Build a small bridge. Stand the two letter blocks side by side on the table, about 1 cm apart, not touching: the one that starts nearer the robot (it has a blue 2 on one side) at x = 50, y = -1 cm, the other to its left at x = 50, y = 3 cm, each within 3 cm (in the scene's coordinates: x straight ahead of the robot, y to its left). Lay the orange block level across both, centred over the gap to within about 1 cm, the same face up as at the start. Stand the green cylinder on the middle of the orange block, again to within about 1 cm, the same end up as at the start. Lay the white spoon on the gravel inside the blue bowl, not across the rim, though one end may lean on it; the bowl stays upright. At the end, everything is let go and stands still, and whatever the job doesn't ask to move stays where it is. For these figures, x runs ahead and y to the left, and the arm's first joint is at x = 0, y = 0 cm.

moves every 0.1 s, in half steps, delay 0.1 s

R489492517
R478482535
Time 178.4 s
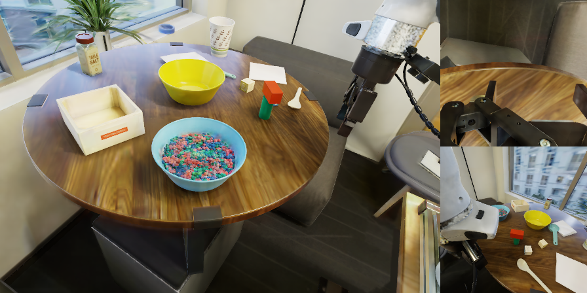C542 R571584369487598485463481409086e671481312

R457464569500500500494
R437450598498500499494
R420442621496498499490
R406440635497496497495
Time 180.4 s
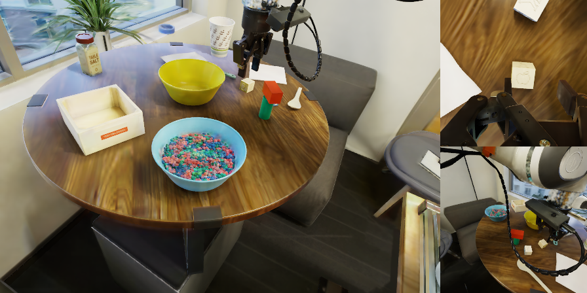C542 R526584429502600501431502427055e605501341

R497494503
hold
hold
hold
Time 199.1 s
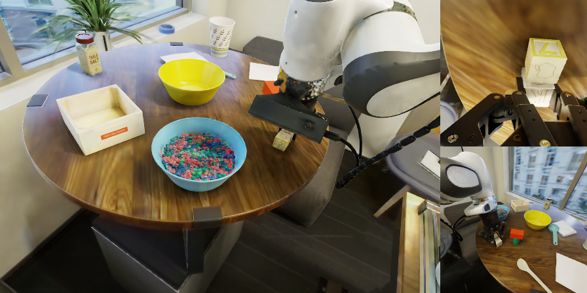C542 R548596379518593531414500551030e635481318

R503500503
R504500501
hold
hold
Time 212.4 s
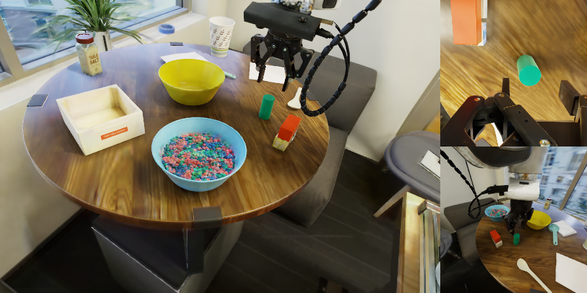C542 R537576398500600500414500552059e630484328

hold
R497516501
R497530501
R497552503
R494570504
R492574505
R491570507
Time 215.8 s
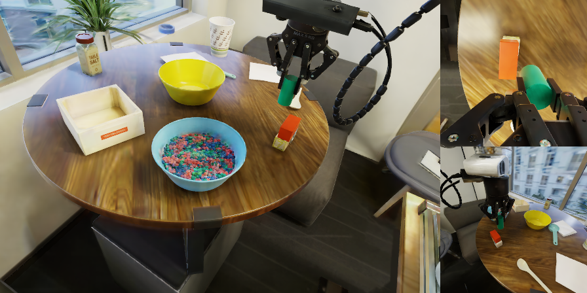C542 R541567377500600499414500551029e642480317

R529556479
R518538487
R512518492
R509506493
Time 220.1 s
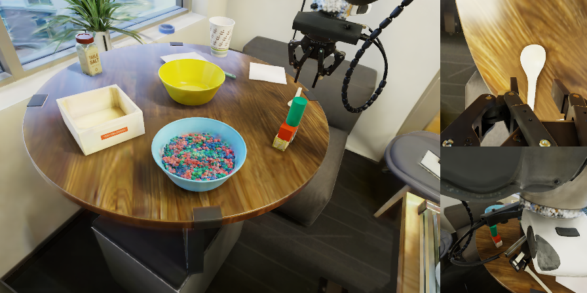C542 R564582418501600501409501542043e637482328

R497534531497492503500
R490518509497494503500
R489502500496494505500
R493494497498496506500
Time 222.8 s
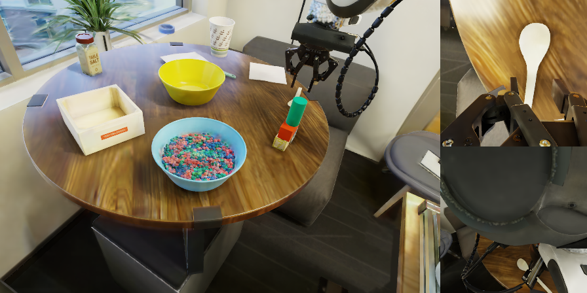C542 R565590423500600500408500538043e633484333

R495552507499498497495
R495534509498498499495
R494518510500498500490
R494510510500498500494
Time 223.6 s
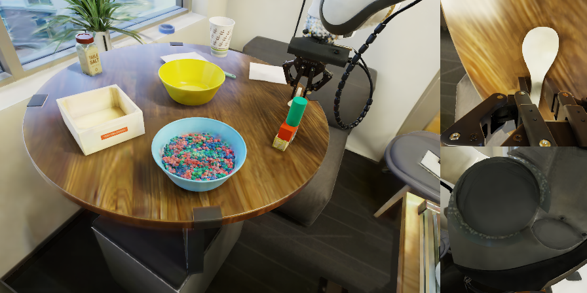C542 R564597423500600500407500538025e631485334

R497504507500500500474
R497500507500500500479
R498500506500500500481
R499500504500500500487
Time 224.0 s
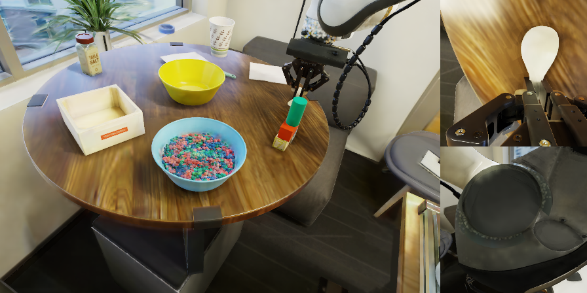C542 R564598423500600500407500537012e630485335

R501500503500500500487
R502500501500500500487
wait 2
R498478495
R495458492
R469442458
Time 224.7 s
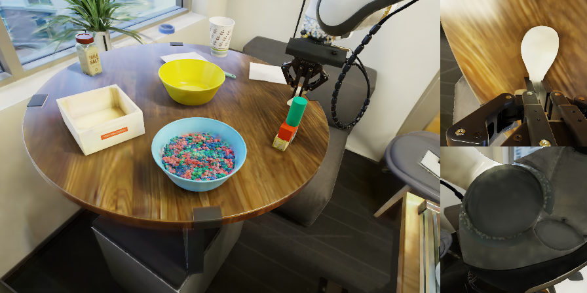C542 R563597424500600500407500537012e630486335

R446432424
R419430386
R404432365
R402436358
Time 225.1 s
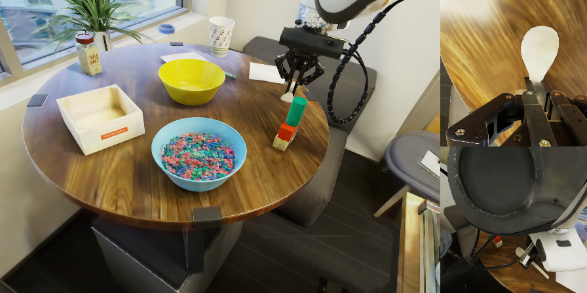C542 R554590416498600500406499535012e631484332

R408438360500506496490
R412440366502506494490
R414442371502506494490
R412446372503506493490
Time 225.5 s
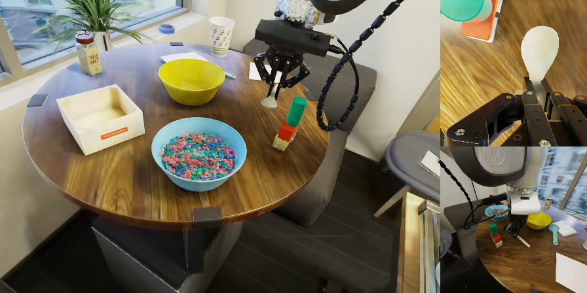C542 R536582395497600498406498535012e630483327

R411448374505506493490
R408456375505506493490
R403466378505506493490
R400480381505506493490
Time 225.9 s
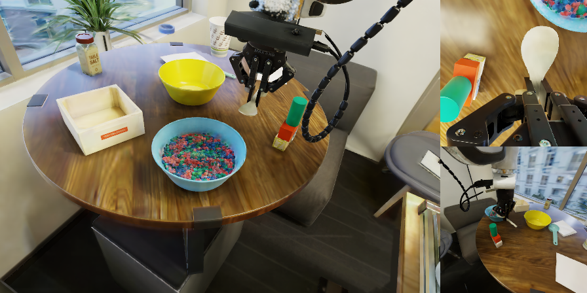C542 R521575374497600498406498535012e628484323

R395492383505506493490
R397498388505506493490
R399502393505506493490
R425514422505506493490
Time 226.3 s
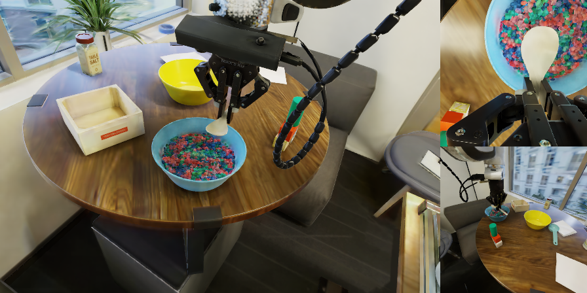C542 R505573355497600498406498535012e620486322

R446526450505506493490
R474522479505508493490
R491512496507508494490
R499500504506506496490
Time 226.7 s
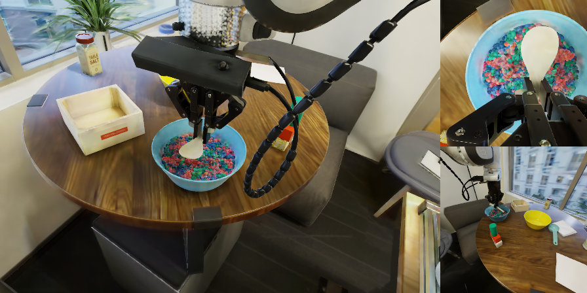C542 R497577346499600497406500535012e613490321

R502492501506506496490
R504490500505506498490
R506492500506506496490
R505494498505504498490
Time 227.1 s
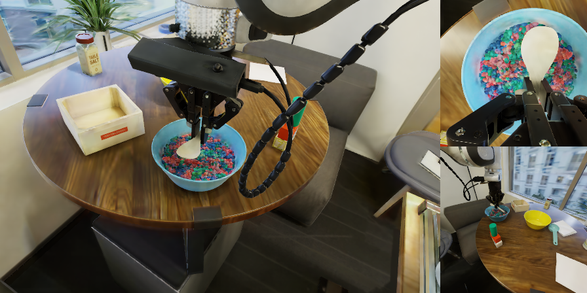C542 R496577347499600498407500536012e612490322

R504496495
R504498495
R505498498
R504498500
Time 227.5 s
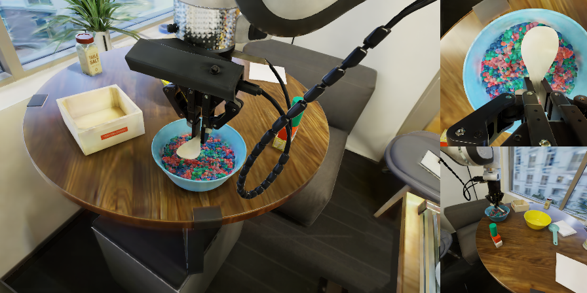C542 R496577346500600500407500537012e612490321

R504498501
R504498501
R504498501
R504498501
R504498501
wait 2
R504502501
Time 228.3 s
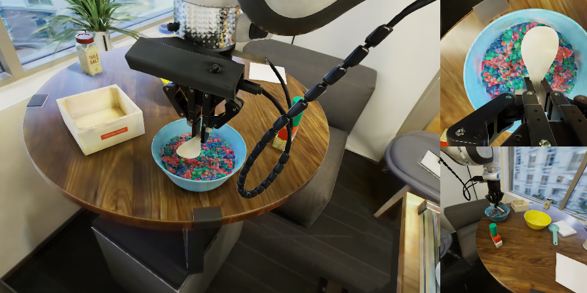C542 R496576346500600500407500537012e612490321

R504502501
R504502501
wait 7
R497516501
R496530500
R493548502
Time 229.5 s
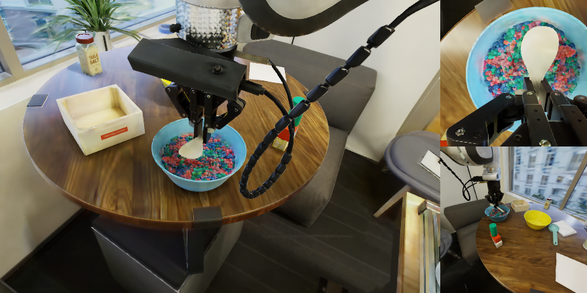C542 R497577346501600500407501538012e612490321

R490560505
R485560505
R483556504
R483540504
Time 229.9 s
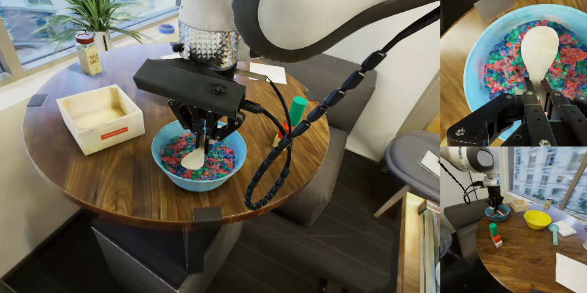C542 R498584346501600500407501538012e612490321

R483524504
R484516502
R484514502
R484514502499498502521
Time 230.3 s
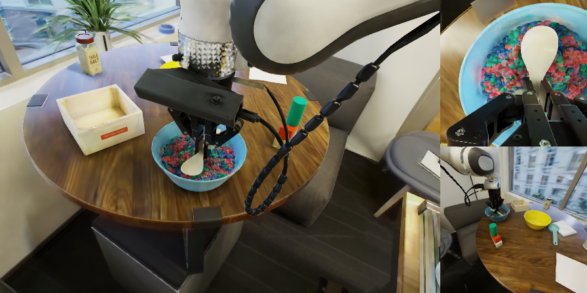C542 R498586346501600500407501538012e611491322

R484514502499498502521
R486512503500498500521
R489508502500500500513
R491502501
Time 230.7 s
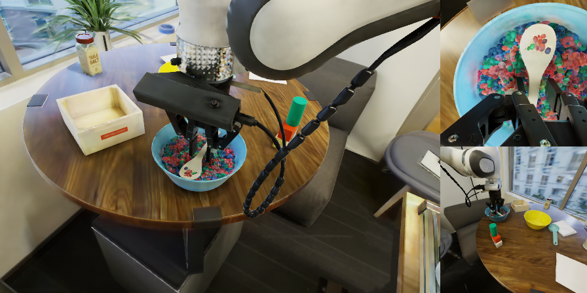C542 R497588347501600500407501538032e610491322

R493498502
R494498500
R496498500
hold
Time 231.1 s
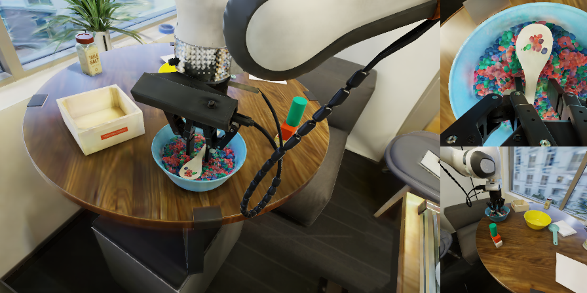C542 R496588347500600500407500538033e609492322

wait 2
R503498497
R503498497
R503498497
R503498497
R505498498
R504498500
hold
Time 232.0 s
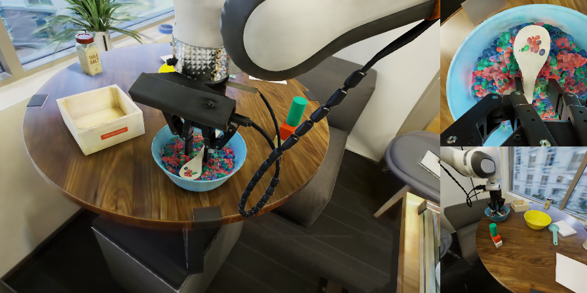C542 R496588347500600500407500537033e609492322

hold
hold
hold
R501480498
R501462498
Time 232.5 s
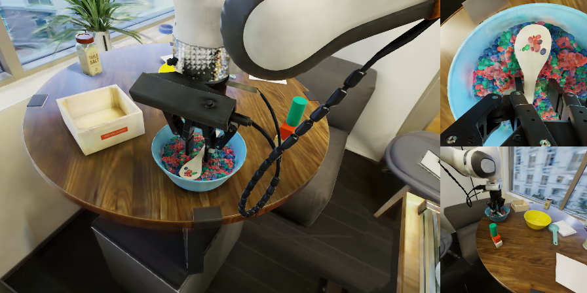C542 R496588347501600500407501538033e609492322

R501428498500500500509
R503400499499500502509
R503380499499500502529
R503372499499500502521
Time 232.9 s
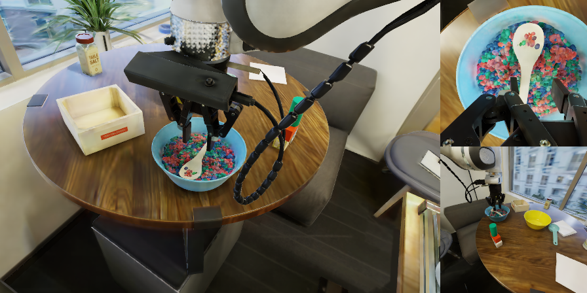C542 R496579347501600500407501538044e610491322

R503392497499500502530
R501414496499498502520
R499452497497498501510
R499480497
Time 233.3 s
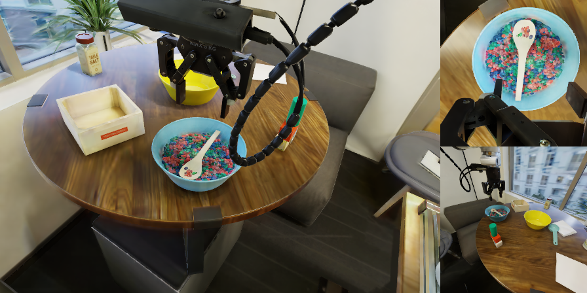C542 R496562347500600501407500538074e613489321

hold
R498504499
R496504499
R497504497
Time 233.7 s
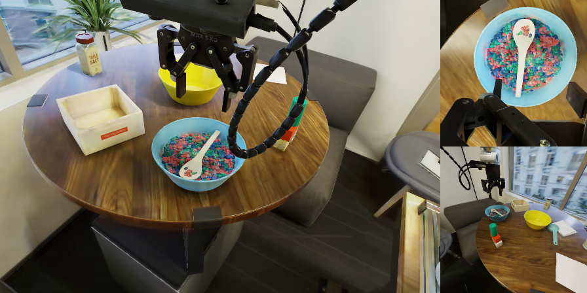C542 R496560347500600501407500537074e613489321

R497504497
R496504499
R498502499
hold
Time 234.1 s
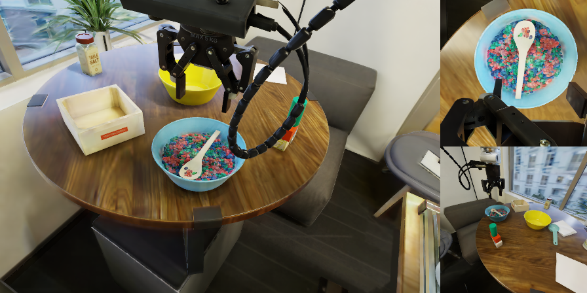C542 R496560347500600500407501537074e613489321

hold
hold
hold
hold
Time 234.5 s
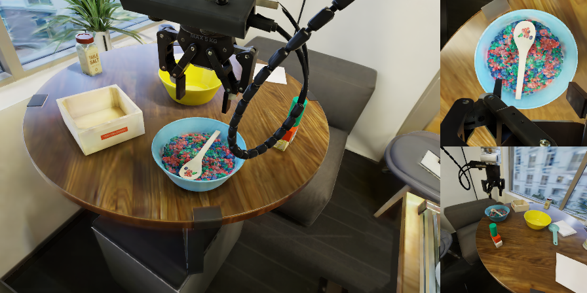C542 R496560347500600499407501537074e613490321

hold
hold
hold
hold
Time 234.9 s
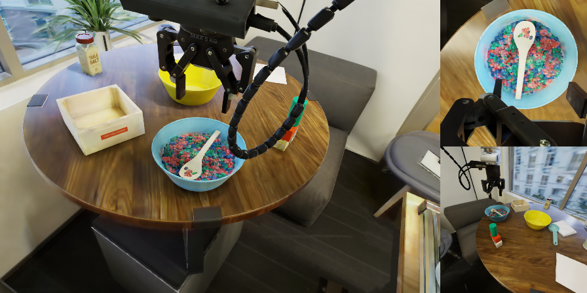C542 R496560347500600499407501537074e613490321

hold
hold
hold
hold
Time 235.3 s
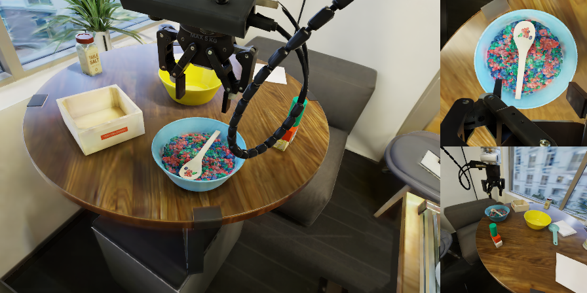C542 R496560347500600499407501537074e613490321

done
